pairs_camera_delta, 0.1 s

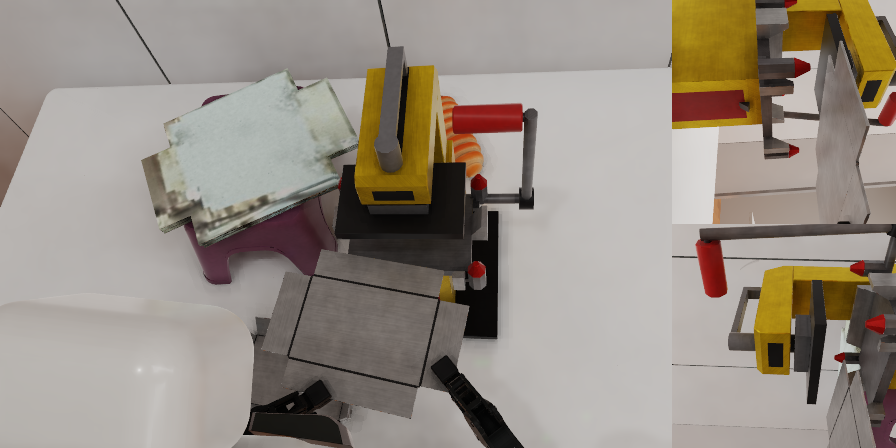R 105 142 665, -55 -69 47, 23 42 88, 19. L -15 165 688, 82 -56 6, -22 -42 -88, 2. Camera 859, -21 -48 -85

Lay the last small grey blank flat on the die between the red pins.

R: position x=-1 y=-2 z=+2 rotation rx=-0.1 ry=+0.1 rz=+0.0 grip=-2 | L: position x=+1 y=+2 z=-1 rotation rx=+0.0 ry=+0.3 rz=+0.2 grip=-2
